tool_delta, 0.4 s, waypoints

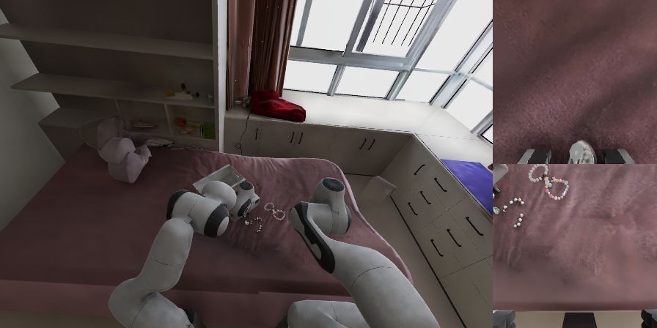R 291 792 436, -2 100 4, 100 2 -5, 78. L 22 1118 674, -1 100 0, 76 1 65, 33. Camera 1148, 2 71 71, 100 -3 0

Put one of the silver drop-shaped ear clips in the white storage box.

L501502503500500500488
